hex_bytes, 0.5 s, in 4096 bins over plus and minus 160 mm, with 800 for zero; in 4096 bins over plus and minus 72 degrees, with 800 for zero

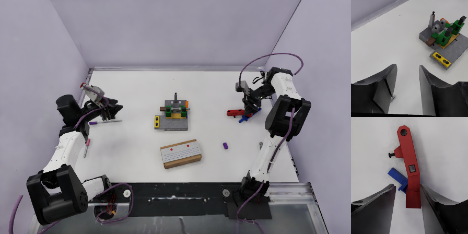R 378 783 515, -49 87 2, 29 14 95, 37. L -252 645 450, 70 15 70, 71 1 -71, 38. Camera 853, 1 86 51, 100 -1 0

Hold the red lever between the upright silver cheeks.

7B88088A78008057F995B80080080080080080092C
